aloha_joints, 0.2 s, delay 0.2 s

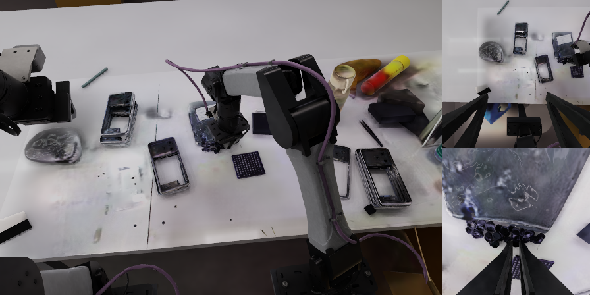R joints 21 129 93 -53 0 3, 397 -74 18, 2 1 -100, 32 -95 0, 9. L joints 13 74 91 -80 6 11, 270 273 320, 47 0 -88, 1 -100 0, 90. Camera -120 1 702, 59 -7 -80, -12 -99 0
[0.220, 1.284, 1.586, -1.395, 0.099, 0.187, 1.00, 0.370, 2.256, 1.628, -0.921, 0.004, 0.052, 0.10]

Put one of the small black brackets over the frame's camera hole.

[0.220, 1.284, 1.586, -1.395, 0.099, 0.187, 1.00, 0.478, 2.205, 1.730, -0.987, 0.028, 0.207, 0.07]
